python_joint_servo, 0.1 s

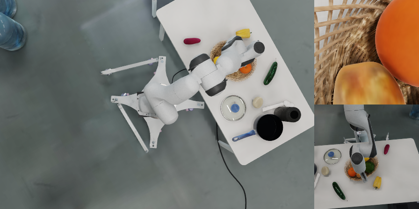R joints 29 38 -3 -108 3 145 111, 563 270 61, -2 -2 -100, -67 -74 3, 53. Camera -52 -3 2008, 2 0 -100, 100 -7 2
arm.servo_j([0.502, 0.670, -0.055, -1.886, 0.054, 2.529, 1.932])
arm.gripper.move(0.053)

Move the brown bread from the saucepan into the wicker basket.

arm.servo_j([0.501, 0.656, -0.047, -1.912, 0.055, 2.567, 1.918])
arm.gripper.move(0.051)
